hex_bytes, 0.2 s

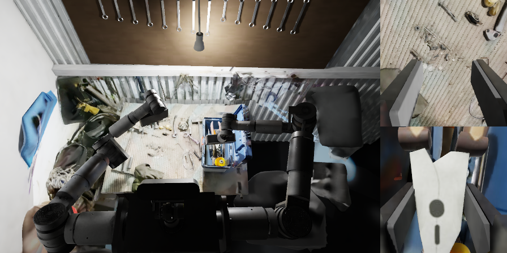R 162 1177 648, -3 93 37, 100 0 9, 30. L -193 1076 701, -7 99 12, 89 1 46, 32. Camera 1319, 0 84 54, 100 -1 0

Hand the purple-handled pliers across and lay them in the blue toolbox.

7858018FD7FD7BB7F1FFF8008008008008008009B9
